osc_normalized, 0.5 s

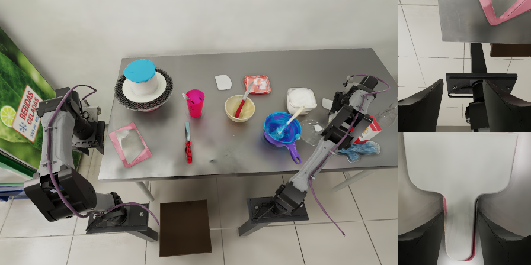R 430 -704 18, 46 -20 -87, -38 -92 1, 43. L 201 371 180, 13 0 -99, 2 -100 0, 50. Camera -169 12 890, 51 -3 -86, -6 -100 0

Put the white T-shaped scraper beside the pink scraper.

[-0.115, 0.136, -0.002, 0.058, 0.188, 0.271, 0.17, 0.000, 0.000, 0.000, 0.000, 0.000, 0.000, -0.15]
